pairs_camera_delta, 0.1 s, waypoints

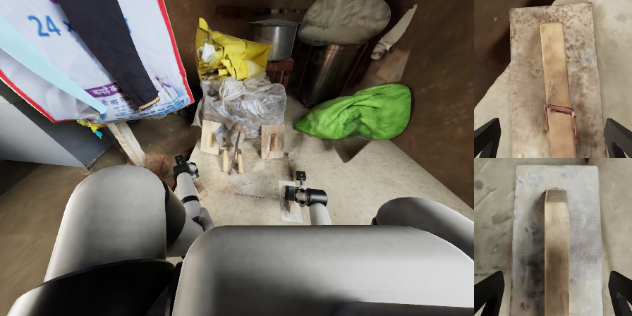R 301 185 741, 6 17 98, 99 8 -8, 75. L -289 107 804, -29 23 93, 87 -35 35, 74. Base. Camera 753, 0 -70 -72

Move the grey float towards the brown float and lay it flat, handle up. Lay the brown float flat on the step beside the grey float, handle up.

R: position x=-1 y=-1 z=+3 grip=-1 | L: position x=-8 y=-4 z=+3 rotation rx=-0.8 ry=-2.1 rz=-1.4 grip=+1 | base forward=-1 left=+0 turn_left=+0.0
